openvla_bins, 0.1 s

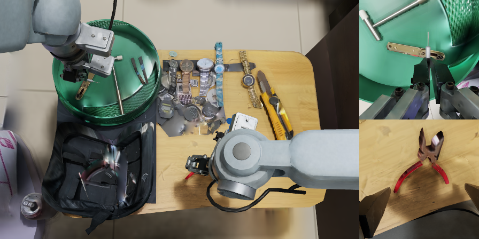R 73 128 864, -9 23 97, 95 32 1, 89. L -217 -95 860, -6 24 97, -21 94 -25, 5. Camera 914, 9 -24 -97

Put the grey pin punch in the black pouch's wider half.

128 128 128 128 128 128 226 126 139 125 126 129 144 0
